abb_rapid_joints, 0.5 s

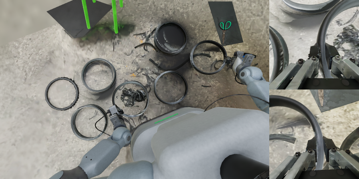R joints -100 55 47 82 52 -19 4, 259 -607 77, 53 -28 -80, -46 -89 0, 13. L joints 59 -24 51 -110 -71 -17 -47, 238 284 99, 58 3 -81, 5 -100 0, 12. Camera 224 146 1115, 6 -3 -100, -38 -93 1
T_ROB_R: MoveAbsJ [-100.2,55.1,46.5,81.7,51.5,-19.1,3.9], vmax, fine, tool0;
T_ROB_R: g_MoveTo 13.5;
T_ROB_L: MoveAbsJ [59.3,-24.2,50.9,-110.3,-71.4,-16.6,-47.4], vmax, fine, tool0;
T_ROB_L: g_MoveTo 11.8;

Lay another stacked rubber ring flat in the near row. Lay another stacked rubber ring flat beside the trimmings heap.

T_ROB_R: MoveAbsJ [-92.9,56.6,40.9,70.1,48.8,-14.2,1.0], vmax, fine, tool0;
T_ROB_R: g_MoveTo 49.5;
T_ROB_L: MoveAbsJ [60.7,-36.5,48.2,-94.5,-68.3,-15.0,-41.8], vmax, fine, tool0;
T_ROB_L: g_MoveTo 0.0;
